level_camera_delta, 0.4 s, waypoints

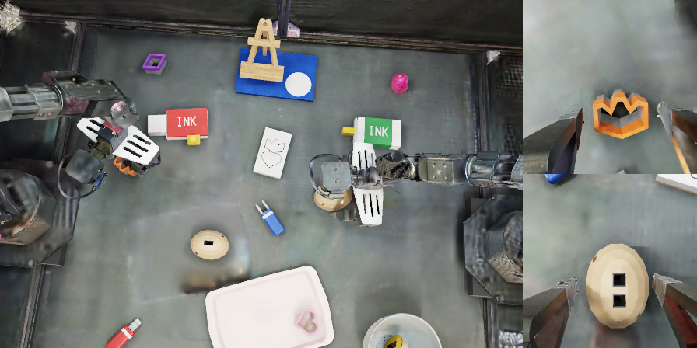R 155 988 218, -49 87 -3, -4 1 100, 64. L -252 984 279, -13 96 -23, -87 0 49, 65. Camera 1015, 1 97 25, 100 -1 0

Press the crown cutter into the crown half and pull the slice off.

R500484501501500501449 L500478500500500500445
